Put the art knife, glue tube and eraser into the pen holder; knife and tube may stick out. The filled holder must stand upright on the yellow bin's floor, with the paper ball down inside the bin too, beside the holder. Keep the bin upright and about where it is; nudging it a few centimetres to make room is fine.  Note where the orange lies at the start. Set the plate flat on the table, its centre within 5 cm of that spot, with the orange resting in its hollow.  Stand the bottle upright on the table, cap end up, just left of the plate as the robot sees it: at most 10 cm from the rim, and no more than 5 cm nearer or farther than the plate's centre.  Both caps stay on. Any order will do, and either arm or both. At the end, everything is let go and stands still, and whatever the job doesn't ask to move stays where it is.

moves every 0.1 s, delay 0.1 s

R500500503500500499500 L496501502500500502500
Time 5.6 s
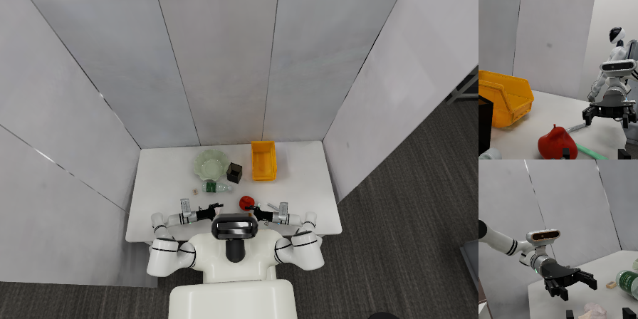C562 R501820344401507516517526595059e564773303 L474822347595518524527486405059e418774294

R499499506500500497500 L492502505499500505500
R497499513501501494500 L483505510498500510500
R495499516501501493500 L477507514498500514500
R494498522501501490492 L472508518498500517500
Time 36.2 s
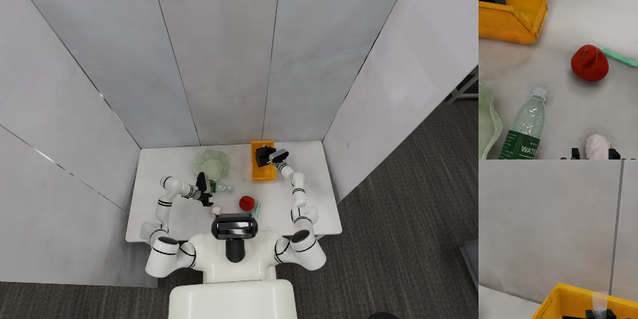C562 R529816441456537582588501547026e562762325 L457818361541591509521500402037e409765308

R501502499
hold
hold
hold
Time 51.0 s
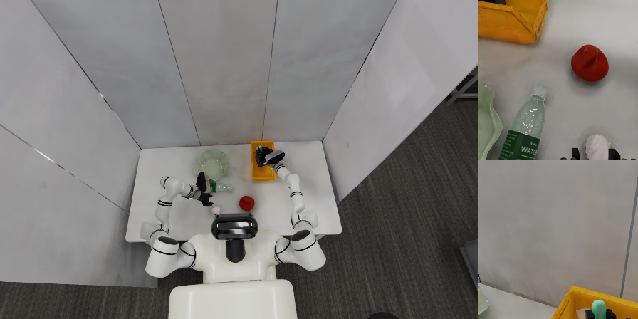C562 R524816439456538582588499547015e562766321 L457818361541591509521500402037e409765308

Re503498501
R503498502
R504498502
R503498501
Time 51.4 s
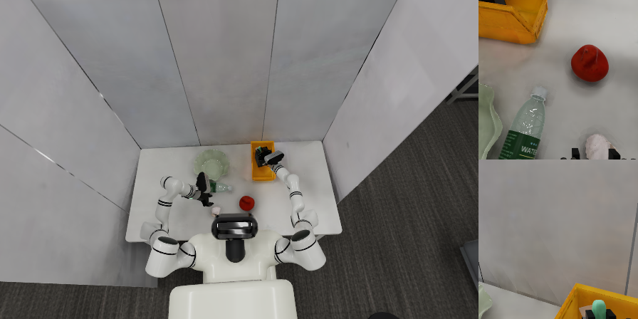C562 R523816439456538581588500548015e562765321 L457818361541591509521500402037e409765308

R503499501
R502499501
R502499501
hold
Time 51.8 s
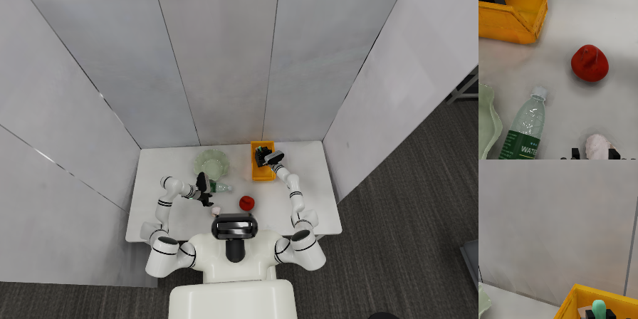C562 R524816439456537582588500547015e562765321 L457818361541591509521500402037e409765308

hold
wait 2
R500499500500500500514
R500499499500500500514
R500500499500500500511
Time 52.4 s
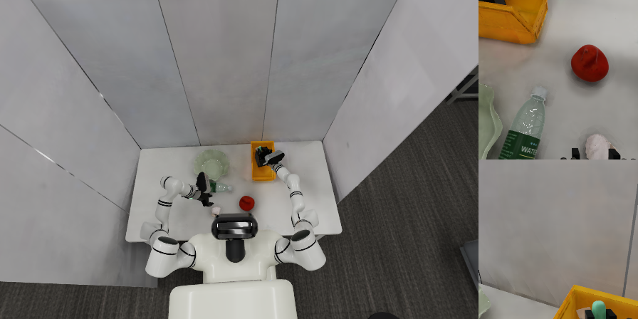C562 R524815439456537582588500547026e562765321 L457818361541591509521500402037e409765308

hold
hold
hold
hold
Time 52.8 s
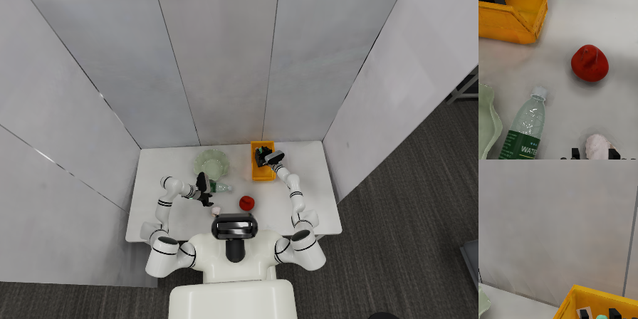C562 R524816439456537582588500547027e564765321 L457818361541591509521500402037e409765308

R501495497498500499500
R503491494496500498500
R512483492495499494500
R518478489492500492500
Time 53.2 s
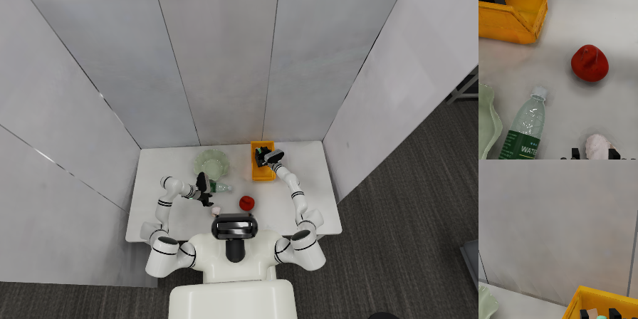C562 R523813436456543579588505547027e570763321 L457818361541591509521500402037e409765308

R528476494491500490500e533479506
R535480498489500490500e526475513
R533489504491500493500
R522497505492501499500
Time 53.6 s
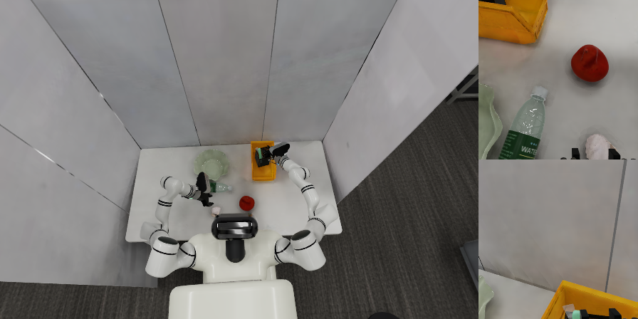C562 R534805435461558572589503546027e581756323 L457818361541591509521500402037e409765308

R503505491491502501507
R487506478492502501507
R478509471493500500507
R481512471494501500500
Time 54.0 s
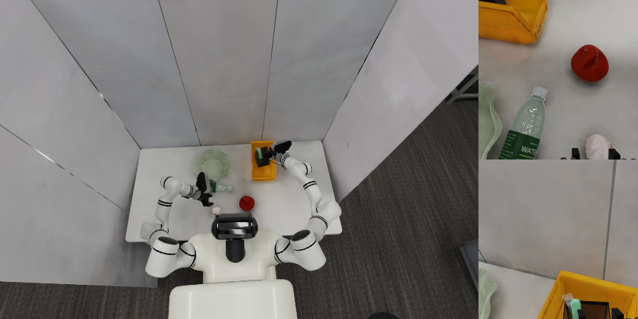C562 R532807428462565566590511542035e582754324 L457818361541591509521500402037e409765308

R479511471494501500500
R478511471494501499500
R477510472494501499500e487515491
R477510472494501500500e486516491
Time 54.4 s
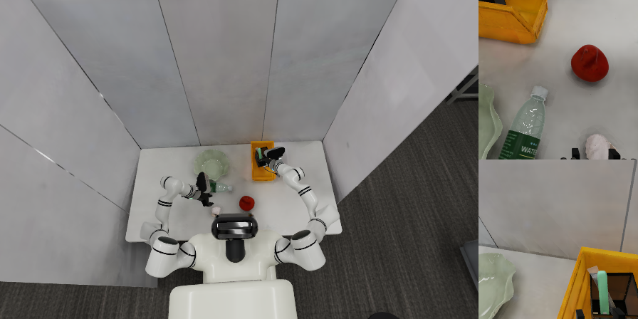C562 R523811417464571561591514538036e580759320 L457818361541591509521500402037e409765308

R477510471494501501505
R477510471494501501505
R477509471494501500500
R476509471495501500500
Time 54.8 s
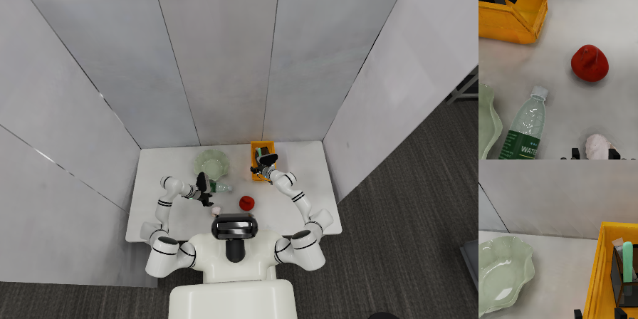C562 R514815405464575555592518534041e575763317 L457818361541591509521500402037e409765308

R476509472495502500500
R477509472494502500500
R476508472494501501506
R476508471494501501506
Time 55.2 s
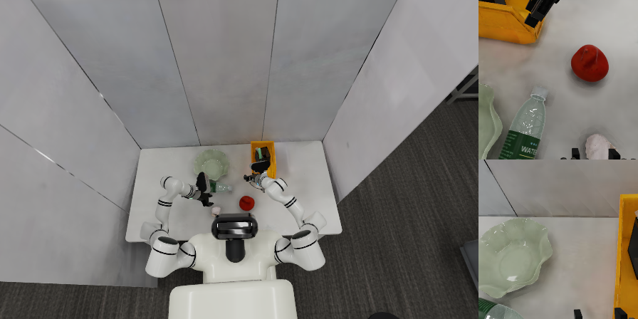C562 R505818393466579550593521530043e569767315 L457818361541591509521500402037e409765308

R477508471494502500500
R476508472494502500500e491501504
R475507472495501500500e494498507
R478505474496501499500
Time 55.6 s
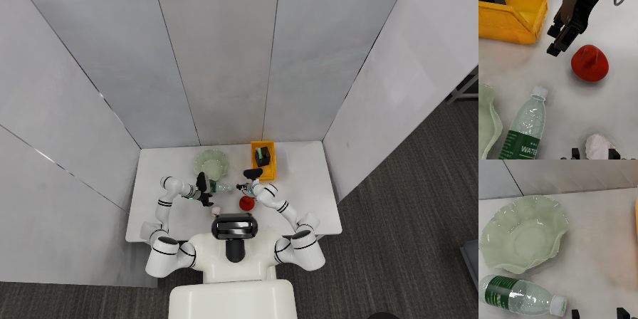C562 R496822381467584544594524525046e563769315 L457818361541591509521500402037e409765308

R479507474495502500505
R475507471494501501505
R476507472495502500500e487498507
R475506472495502500500e488496511
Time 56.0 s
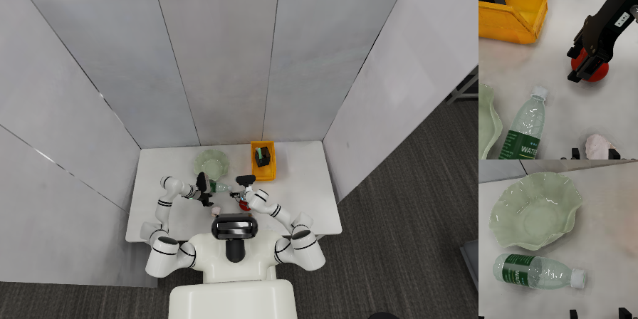C562 R487825369469587538595526518051e557770315 L457818361541591509521500402037e409765308

R477506474495501499500
R478508474495501499500
R473507473495501500506
R473507475494502500506e482492514
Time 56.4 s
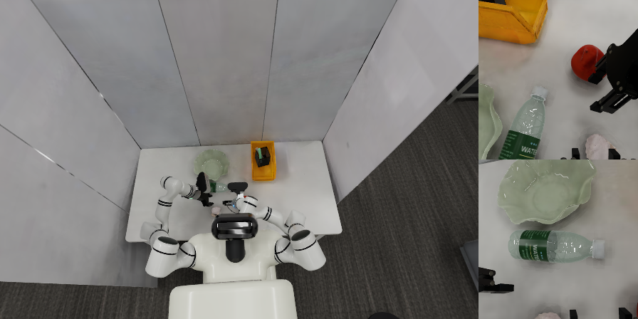C562 R479829359471590532596526513053e551769317 L457818361541591509521500402037e409765308

R475506478495501500500e485487521
R484503487
R489503492499500499500
R487504490497501499500e489488515
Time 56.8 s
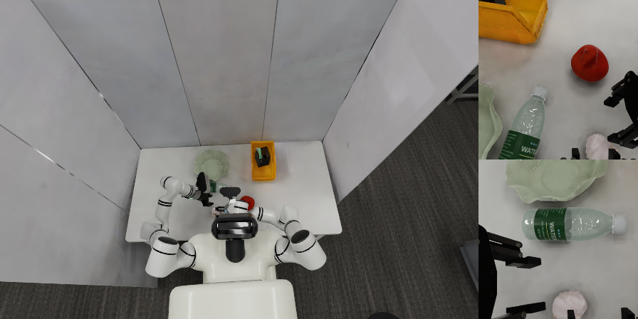C562 R472831352472592529596526509056e546766322 L457818361541591509521500402037e409765308

R485503490e489487516
R489502494499500500500
R493502496
R493502495499500500500e493491510
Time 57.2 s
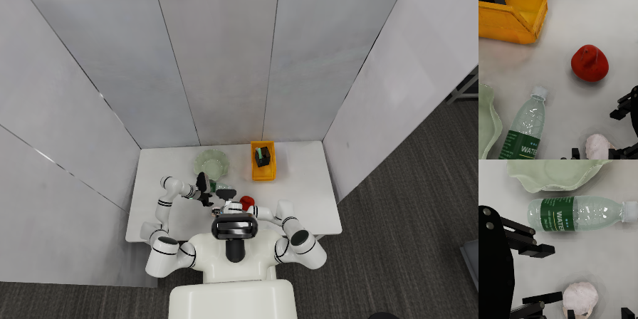C562 R467832349473592526596526507056e542762326 L457818361541591509521500402037e409765308

R493502494e494489512
R496501498499500499500
R496501498
R495501496
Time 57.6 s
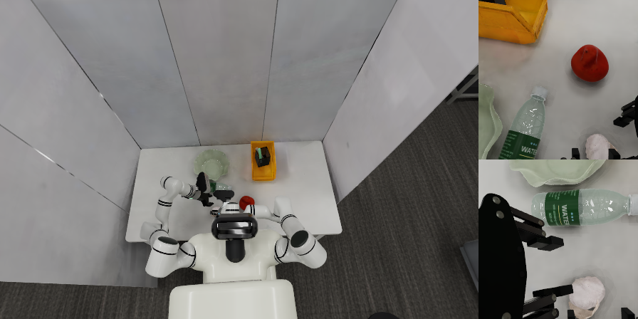C562 R465833348473593525596526507056e540759329 L457818361541591509521500402037e409765308

R495501496e496487512
R498501498e498487513
R501499503
hold
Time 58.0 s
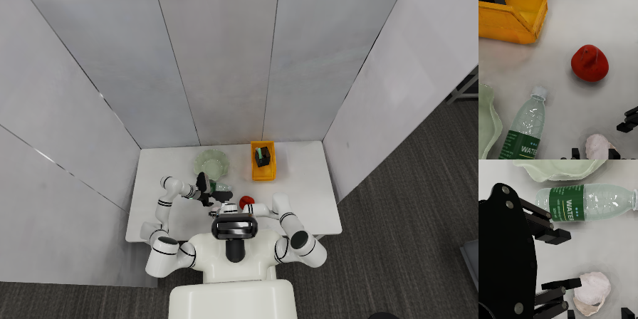C562 R464833347473593525596526507056e539757331 L457818361541591509521500402037e409765308

hold
hold
R500505506499502500500 L495500504
R499511512499504500500 L491500509
R497513514500505500500 L486499514
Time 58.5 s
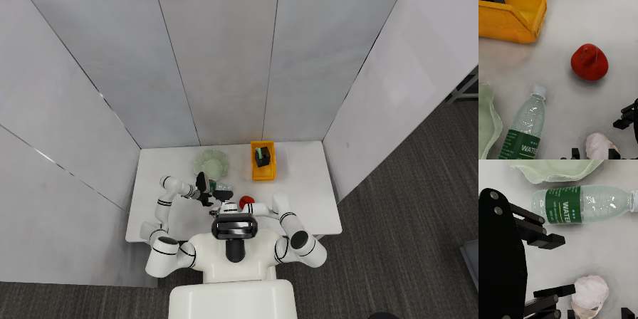C562 R465835350475593525597525503056e538756332 L455818362541591508521500402037e408764309

R494512510500503500500e492490507 L486499515
R494511508500502501500e492487509 L486499514
R497508509501502501500 L490499511
R499505506 L494499507
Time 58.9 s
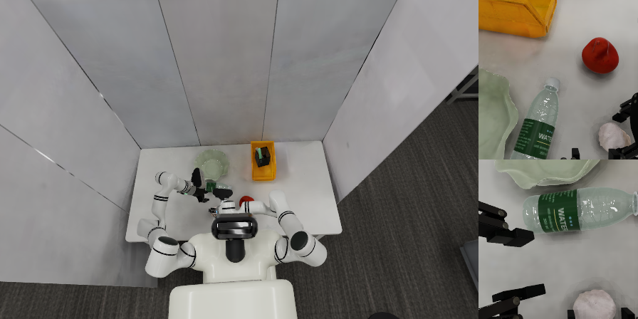C562 R463840354475593526597526499056e535754333 L450818367541591508521500402037e406762312

R498505503 L498499503
R496506501e493490506 L499499502
R497507501e492488508
R497504503
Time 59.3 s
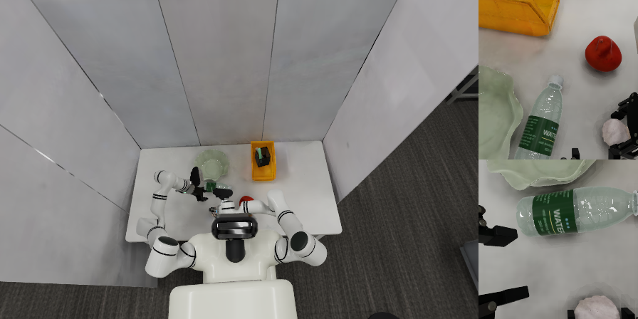C562 R462843354475593526597526499056e534752334 L449818368541591509521500402037e406761312

R499505503
R498506501
R497505499e493493503
R497503498499500500494e494492504
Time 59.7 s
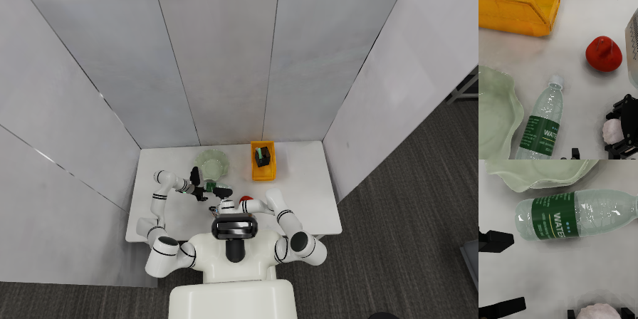C562 R462845355475593526597526498056e533751335 L449818368541591509521500402037e406761313

R498499501500500500494
R500499501500500500488
R500500500500500500488
R499500500500500500488
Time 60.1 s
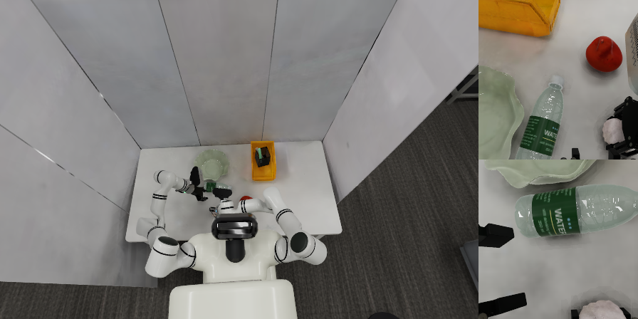C562 R462845355476593526597526498043e532749335 L449818368541591509521500402037e406761313

R499500500500500500488
R500500500500500500488
R500500499500500500494
R500500500500500500494
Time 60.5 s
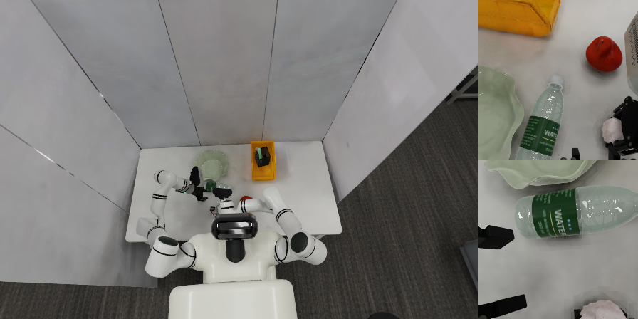C562 R462845355476593526597526498040e532749335 L449818368541591509521500402037e406761313

R500500500500500500494
R500500500500500500504
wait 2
R501496501
R502492501
R511486509501500499500
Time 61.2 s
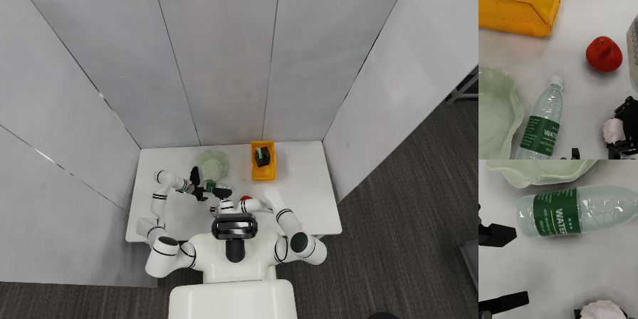C562 R462844355475593526597526499041e533748337 L449818368541591509521500402037e406761313

R519482516502500498500
R526482522503501497500e517480517
R529484523503501497500e519480516
R528485524503500497500
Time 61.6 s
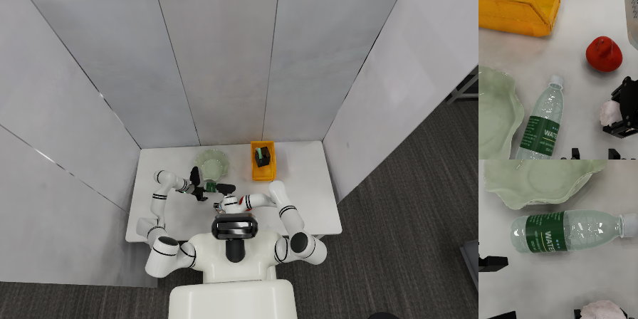C562 R470837361478593529597523500041e538743341 L449818368541591509521500402037e406761313

R529486523503500497500
R530486522502501497500
R530486523502501497500
R529486523503501497500
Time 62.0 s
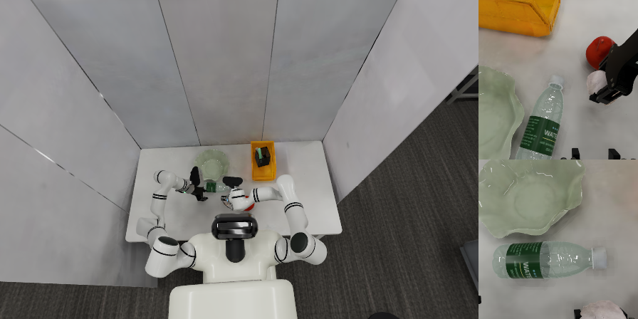C562 R481831370481593532598519501041e547737345 L449818368541591509521500402037e406761313

R529486522503501497500
R529486521502500497500e523493502
R530486522502501498500e524494501
R531487521502502498500
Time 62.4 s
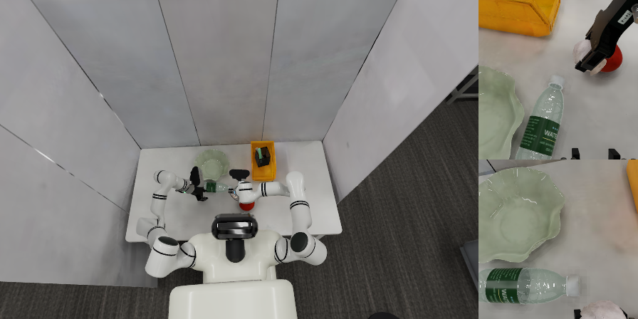C562 R491825379484592535599516502040e555733347 L449818368541591509521500402037e406761313

R530486521502501497500
R528485522503500497500
R529486521503501497500
R529486521502501497500
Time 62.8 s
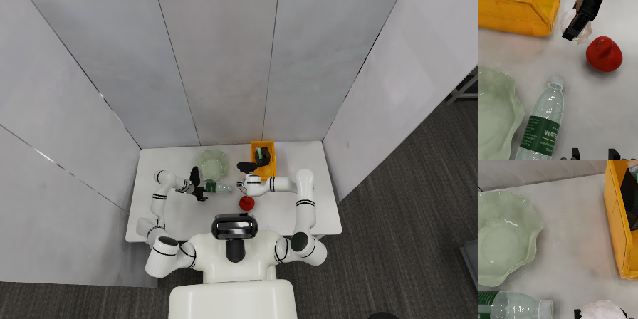C562 R503819387488592539599512502040e563729347 L449818368541591509521500402037e406761313

R529489521502500497500e519496496
R530491523502501498500e519499495
R531494521502502497500
R530496522502502498500
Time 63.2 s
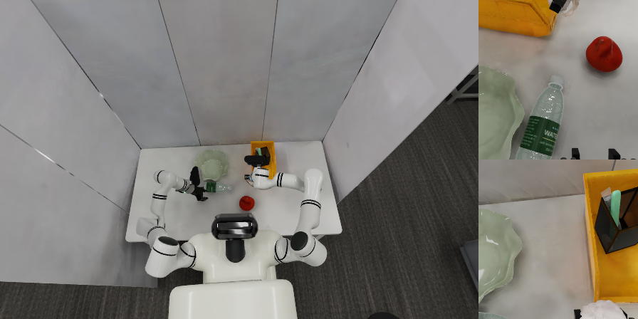C562 R514816396492591541600507503040e569726346 L449818368541591509521500402037e406761313

R529499522502501498500
R529501521502501497500
R525509519503501497500
R524517519503501497500
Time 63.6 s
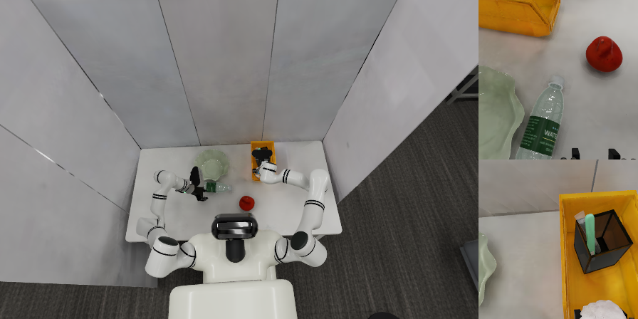C562 R524816405495589545600504503040e573726345 L449818368541591509521500402037e406761313

R517515512
R506521508501500499500e495518497
R503530509501500498500e489526496
R502527504
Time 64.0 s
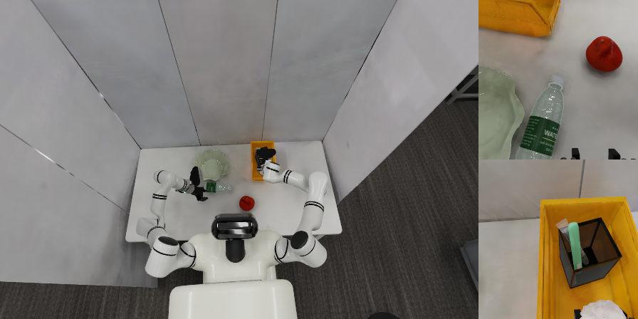C562 R531825411499588547600500502040e572731344 L449818368541591509521500402037e406761313

R497522503
R498522506
R500522503
R498514501
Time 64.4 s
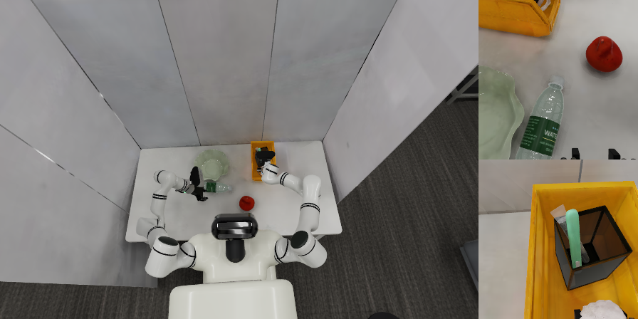C562 R530834413499588547600500502040e568737343 L449818368541591509521500402037e406761313

R498512501
R500512502
R499511501
R499509500
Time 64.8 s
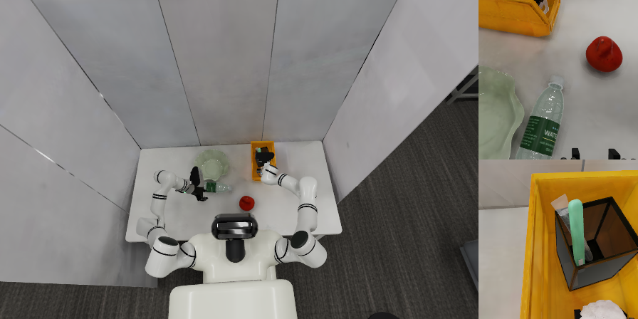C562 R530838414499588547600500502040e565740342 L449818368541591509521500402037e406761313

R499508500
R499508500
R500507500
R499507500
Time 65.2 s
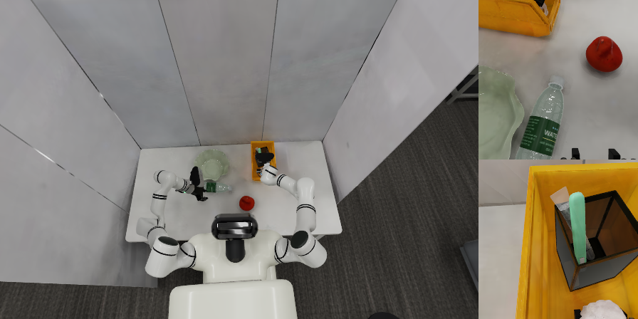C562 R530840415499588547600500502040e563742342 L449818368541591509521500402037e406761313

R500506500
R499503499
hold
hold
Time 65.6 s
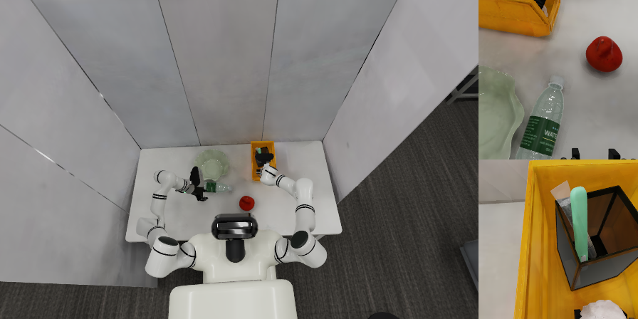C562 R530842415499588547600500502040e562743342 L449818368541591509521500402037e406761313

hold
R500500499500499500514
R500499499500499500512
R501499500500500500507
R502499501
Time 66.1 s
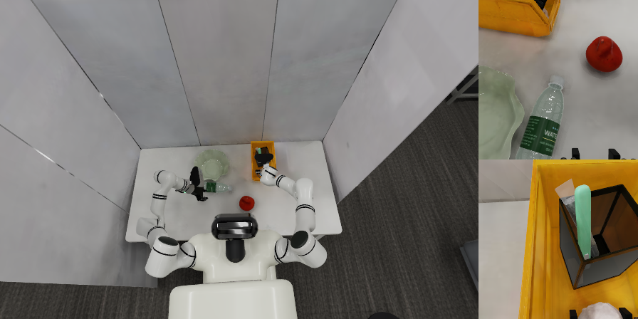C562 R529842415498588547600500503052e563743342 L449818368541591509521500402037e406761313

hold
hold
hold
hold
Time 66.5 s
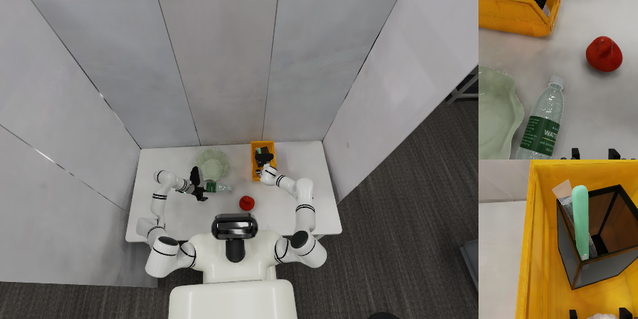C562 R530842415499588547600500503052e563742342 L449818368541591509521500402037e406761313

hold
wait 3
R500495498 L506502499500501498500
R500489497 L511505499500502497500
R503477496 L522511497500505495505
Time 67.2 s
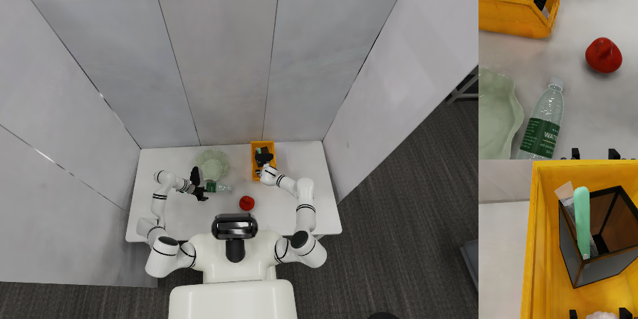C562 R529839414498589546600501503052e565741342 L451819368543590509520500402037e407761312

R504468494 L530515496501507494505
R505477497 L523510497500505495500
R505482496500498499500 L523510497500505495507
R502481491498496499500 L529514498501506494507
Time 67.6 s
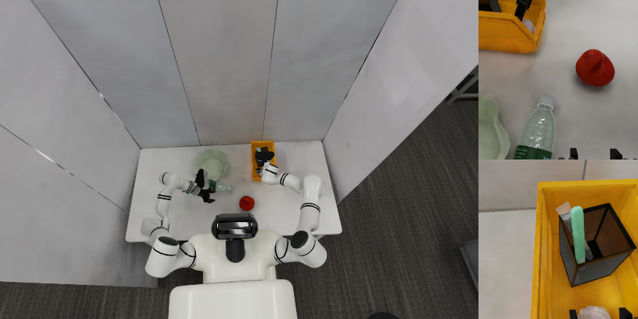C562 R529830411498589546600500505052e570735343 L460824368550587506511500401044e411764312

R502480491498496499500 L533514495500506493500
R501485490497494499500e512493498 L532513496501506493507
R499490487495491500500e511495497 L533514497501507492506
R501495485494492500500 L532514496501507493500
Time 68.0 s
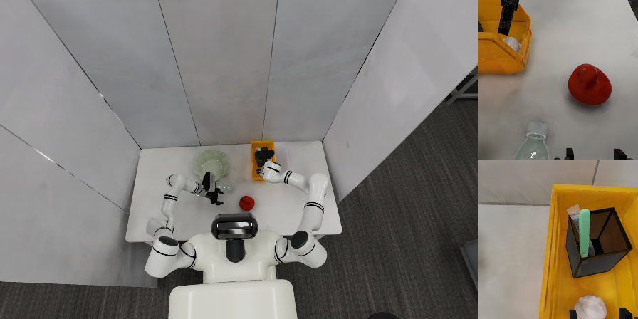C562 R528823406494591541599500516052e575731343 L473830367559581502501501400053e416765313

R500496484494491500500 L532513497501506493506
R498496482495488500500 L534514496501506492506e511498508
R498497485496490500500 L530512497501505493500e509497508
R499498482496489500500 L515505499501503497500
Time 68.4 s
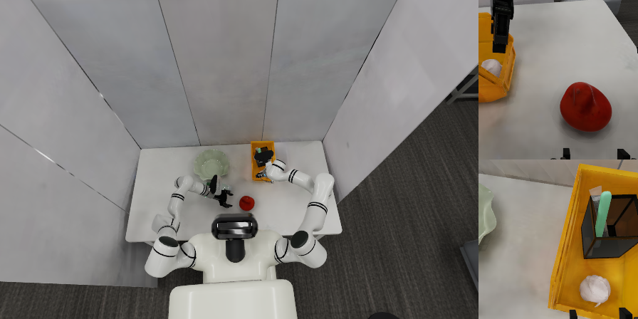C562 R528822399489594533595500531052e579728342 L486836366567575498493504400058e420765315

R497499476495485500500 L505501500
R497501474496484501500
R497502475498484501500
R497506477501483503500
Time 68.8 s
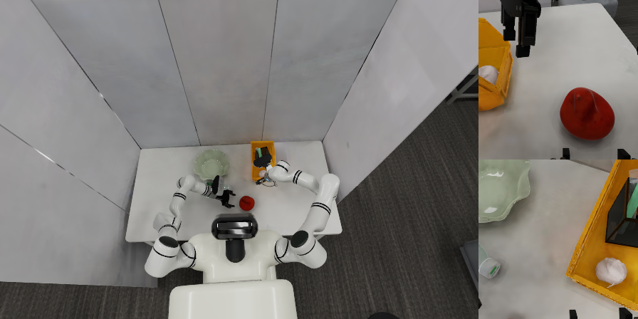C562 R526822388481595524584503554052e584728339 L487836366567574498492505400058e421765316

R498509478502483505500e523513480 Le493497501
R500512477503485507505e525516475 Le492497502
R498513478505486508505 L498499502
R499513478506486508500
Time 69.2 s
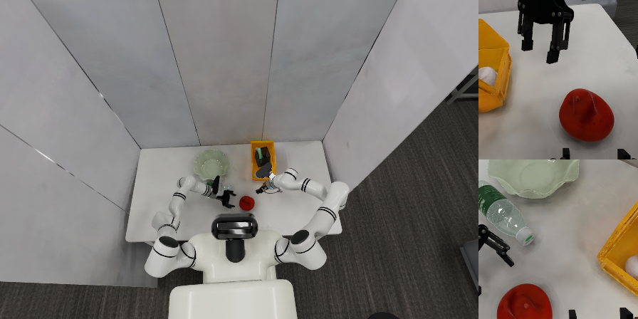C562 R524826378466591523567506574056e592732331 L487836366567574498492505400058e420764317

R499512479506485508500
R499513478506486508500
R498513478506487508500
R500508487503494504500
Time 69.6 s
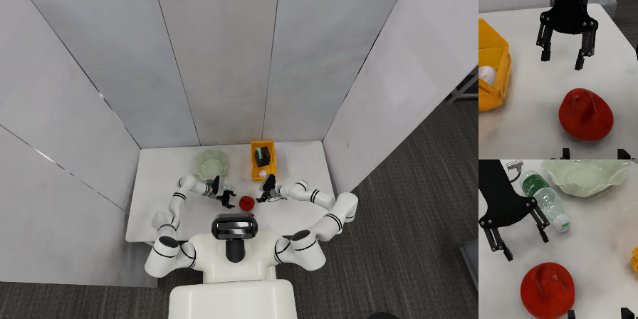C562 R522831369451584521545503589056e599736321 L487836365567574498492504400058e419764317

R499506490503496504500
R497506489506491505500 Le493496502
R500510485503494505500e504517478 Le493496502
R498505493502497504500e501514485 L498500502
